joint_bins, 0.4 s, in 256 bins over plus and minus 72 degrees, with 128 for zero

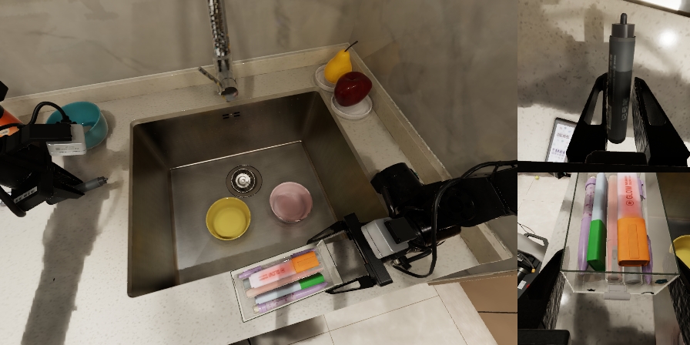R joints 19 115 -67 16 61 -92, 286 -72 28, -29 89 -35, 95 31 0, 70. L joints 12 104 -94 47 -20 73, 408 355 59, 11 -24 -97, -90 -44 1, 17. Camera 228 33 429, 50 0 -87, 0 -100 0

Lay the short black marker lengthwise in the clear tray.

128 128 128 128 128 128 171 128 128 127 129 128 128 27
